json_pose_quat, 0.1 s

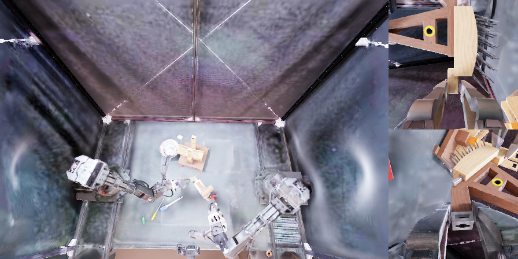R -103 -95 206, 80 21 -56, 46 38 80, 22. L 3 -5 204, 40 -92 -2, 11 8 -99, 15. Camera -165 3 1142, 42 -1 -91, 1 -100 1
{"right": {"position": [-0.103, -0.095, 0.206], "rotation": [0.330, 0.449, 0.762, 0.331], "gripper": 0.022}, "left": {"position": [0.003, -0.005, 0.204], "rotation": [0.187, -0.099, 0.709, -0.673], "gripper": 0.015}}

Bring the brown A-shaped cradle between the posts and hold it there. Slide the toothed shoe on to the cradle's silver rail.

{"right": {"rotation": [0.330, 0.448, 0.762, 0.331], "gripper": 0.010}, "left": {"position": [-0.006, -0.011, 0.202], "rotation": [0.188, -0.099, 0.710, -0.672], "gripper": 0.000}}
